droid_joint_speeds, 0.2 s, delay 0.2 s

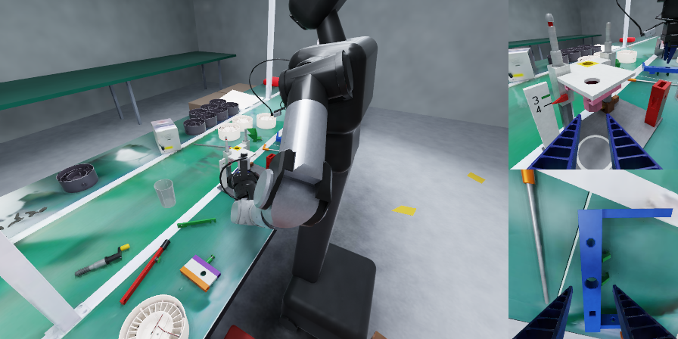R joints -10 -76 21 -114 -68 79 -79, 248 -388 84, 1 0 -100, 36 -93 0, 51. L joints 13 57 -40 -100 9 -41 76, 256 133 130, 61 -79 -4, -79 -61 -1, 32. Camera -163 769 644, 41 -72 -56, -87 -50 0

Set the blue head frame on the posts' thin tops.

[0.00, 0.05, 0.04, 0.05, 0.06, -0.04, -0.02, 0.50, 0.00, 0.00, 0.00, 0.00, 0.00, 0.00, 0.00, 0.70]
